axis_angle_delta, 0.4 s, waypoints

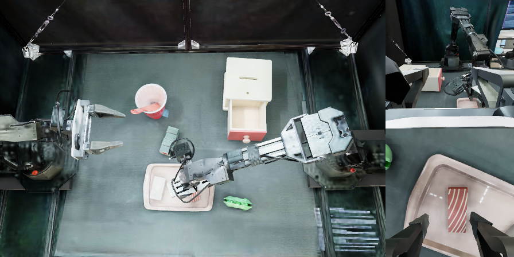R -90 -20 34, 1 -2 -100, -36 93 -2, 53. L 22 169 279, -1 -100 6, -100 1 0, 64. Camera -234 -24 1031, 32 1 -95, -1 -100 -1

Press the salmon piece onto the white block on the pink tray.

right position: 0.2 0.5 0.5; rotation: 0.82 0.31 -0.49 1.0; gripper: 5.2
left position: 0.0 0.0 0.0; rotation: -0.27 -0.53 -0.80 0.1
